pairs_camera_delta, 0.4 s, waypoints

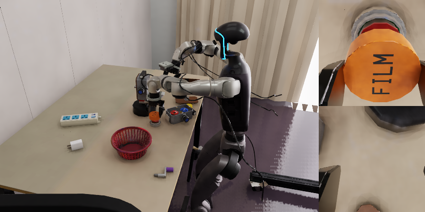R 43 -115 1408, -37 91 18, -62 -38 69, 65. L -23 42 1293, 0 86 50, 94 17 -30, 54. Camera 756, 0 -86 -51

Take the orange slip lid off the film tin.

R: position x=+0 y=+0 z=+0 rotation rx=+0.0 ry=+0.2 rz=+0.1 grip=+1 | L: position x=+5 y=+25 z=-36 rotation rx=+0.4 ry=-0.3 rz=-1.0 grip=-41
